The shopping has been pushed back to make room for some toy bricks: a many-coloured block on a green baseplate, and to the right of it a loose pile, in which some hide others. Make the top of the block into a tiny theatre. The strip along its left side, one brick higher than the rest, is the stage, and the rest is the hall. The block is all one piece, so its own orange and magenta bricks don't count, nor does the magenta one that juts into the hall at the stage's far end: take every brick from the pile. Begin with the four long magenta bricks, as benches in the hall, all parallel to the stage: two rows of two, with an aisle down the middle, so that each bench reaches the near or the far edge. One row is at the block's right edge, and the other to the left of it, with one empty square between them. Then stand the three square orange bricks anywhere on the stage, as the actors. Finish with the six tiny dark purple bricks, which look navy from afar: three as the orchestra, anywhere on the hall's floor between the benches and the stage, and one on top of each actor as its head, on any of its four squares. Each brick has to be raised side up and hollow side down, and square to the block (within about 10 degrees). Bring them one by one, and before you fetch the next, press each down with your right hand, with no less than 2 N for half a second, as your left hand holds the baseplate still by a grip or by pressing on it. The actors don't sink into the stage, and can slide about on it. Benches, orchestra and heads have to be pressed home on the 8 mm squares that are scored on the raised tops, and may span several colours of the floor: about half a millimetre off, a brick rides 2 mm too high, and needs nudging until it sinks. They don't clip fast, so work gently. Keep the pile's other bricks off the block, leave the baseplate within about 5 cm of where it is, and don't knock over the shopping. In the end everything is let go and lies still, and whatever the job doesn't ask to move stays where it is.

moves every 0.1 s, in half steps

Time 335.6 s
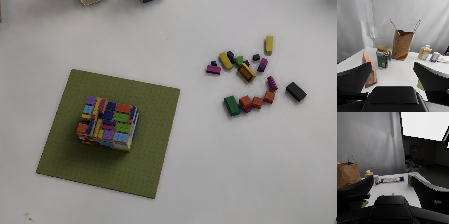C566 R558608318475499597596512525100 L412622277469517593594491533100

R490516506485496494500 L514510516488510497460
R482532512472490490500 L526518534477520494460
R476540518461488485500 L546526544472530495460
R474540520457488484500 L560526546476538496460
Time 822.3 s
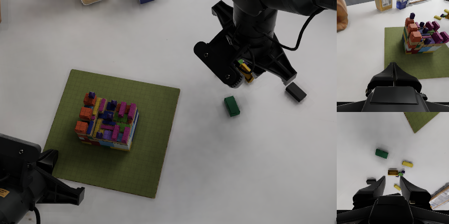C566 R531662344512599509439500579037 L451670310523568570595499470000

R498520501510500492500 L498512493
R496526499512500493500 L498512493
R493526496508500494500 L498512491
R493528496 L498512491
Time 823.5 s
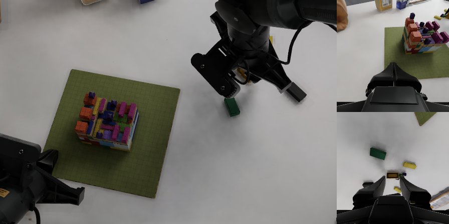C566 R531668344517597515440499580037 L451670310523568570595499470000

R496512493 L498512491
R497510495 L498512491
R497506497500498500487 L498512491
R498502499500500500487 L498512491
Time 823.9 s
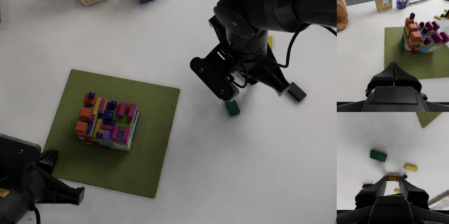C566 R531669344517597514439499579031 L451670310523568570595499470000

R500500500500500500492 L498512491
R500500500500500500494 L496512491
R500500500500500500494 L496512491
R500500500500500500494 L498512491
R500500500500500500504 L498512491
L498512493
L498512493
L498512491
L498512491
L498512491
L500512492
L500512492
L498512491
L496512491
L498512491
L498512493
L498512493
R501496496 L498512491
R502490492 L498512491
R505490489 L498512491
R506492487 L498512491
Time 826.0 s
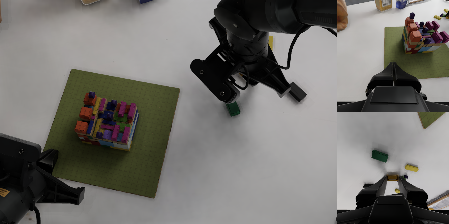C566 R531669343518597514439500579030 L451670310523568570595499470000

R506492485 L498512491
R506492485 L496512491
R505496491 L498512493
R501502498 L498512491
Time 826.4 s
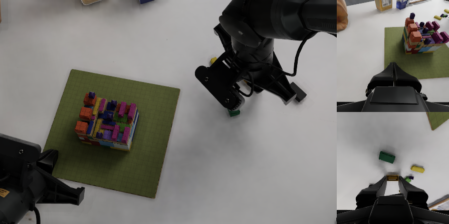C566 R533669340518597513439501580030 L451670310523568570595499470000

L498512491
R497500503 L498512491
L498512491
L498512491
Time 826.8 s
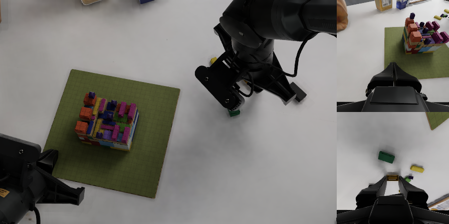C566 R533669340518597514439500580030 L451670310523568570595499470000

R498500501501498502514 L498512491
R498500501501500502508 L498512493
L498512493
L498512491
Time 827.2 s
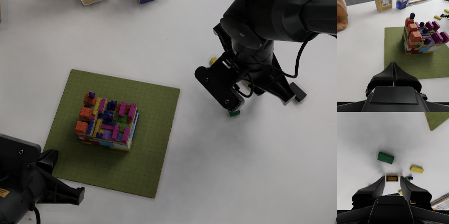C566 R532669340517597515439499579039 L451670310523568570595499470000

L498512491
L498512491
L498512491
L498512491
L496512491
R501486498 L496512491
R501474498 L498512491
R499470502497514503488 L498512491
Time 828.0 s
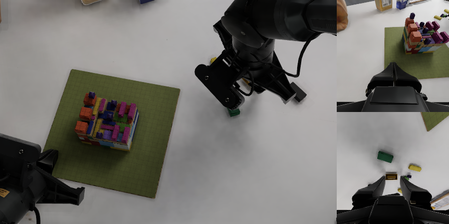C566 R532667340516597515439497580036 L451670310523568570595499470000

R501470504492528506488 L498512491
R495474509491538510494 L498512491
R494476515491542512500 L498512491
R491480518491544512500 L498512491
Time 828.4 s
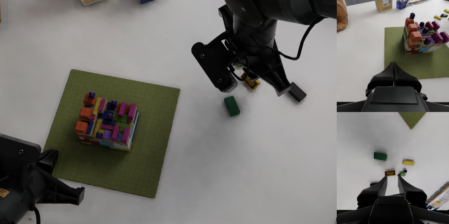C566 R531663342513599510454497589027 L451670310523568570595499470000

R488486522491544512500 L498512491
R488494522491544510500 L498512493
R487498523493544511500 L498512493
R492500514493532509500 L498512491
